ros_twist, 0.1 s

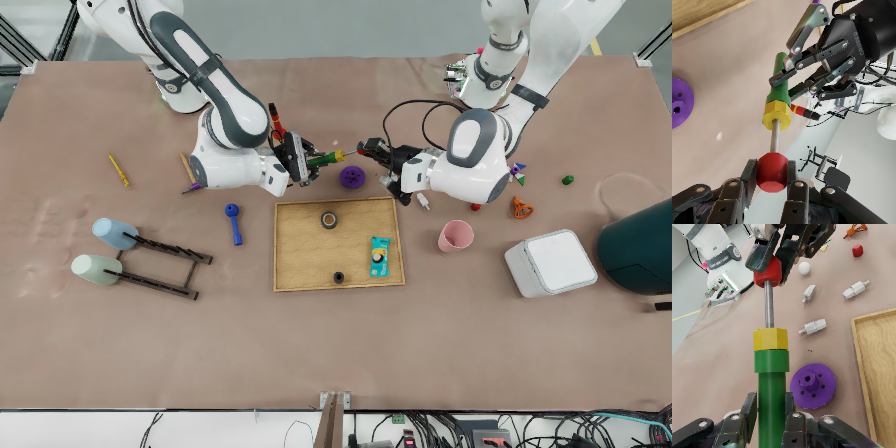R 354 -29 154, -43 69 -59, 88 19 -43, 24. L 358 89 218, -57 -70 -44, -2 -52 85, 26. Camera 829 28 933, -34 -2 -94, 0 100 -2

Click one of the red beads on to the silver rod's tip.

right_twist: {linear: {x: 0.000, y: 0.000, z: 0.000}, angular: {x: 0.00, y: 0.00, z: 0.00}}
right_gripper: {position: 0.000}
left_twist: {linear: {x: -0.005, y: -0.041, z: -0.021}, angular: {x: 0.00, y: 0.00, z: 0.00}}
left_gripper: {position: 0.000}
